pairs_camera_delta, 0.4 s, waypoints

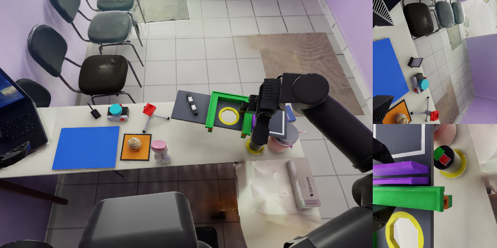R 250 -41 857, 7 12 99, -98 -18 10, 57. L -520 40 696, 29 -42 86, 93 32 -16, 103. Camera 919, 0 -45 -89

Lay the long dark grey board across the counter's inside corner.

R: position x=-16 y=+139 z=-64 rotation rx=-0.3 ry=+8.1 rz=+16.7 grip=-41
